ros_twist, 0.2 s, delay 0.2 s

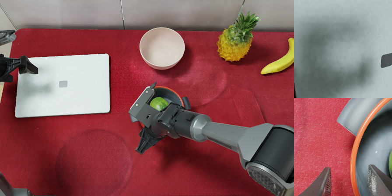R 241 6 63, 17 25 -95, 82 -58 -1, 35. L 418 405 71, 18 -43 -88, 5 -89 44, 100. Camera -10 11 961, 37 0 -93, 1 -100 0

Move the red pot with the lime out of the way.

right_twist: {linear: {x: 0.005, y: 0.003, z: -0.003}, angular: {x: 0.02, y: -0.03, z: 0.01}}
right_gripper: {position: 0.000}
left_twist: {linear: {x: 0.000, y: 0.000, z: 0.000}, angular: {x: 0.00, y: 0.00, z: 0.00}}
left_gripper: {position: 0.100}
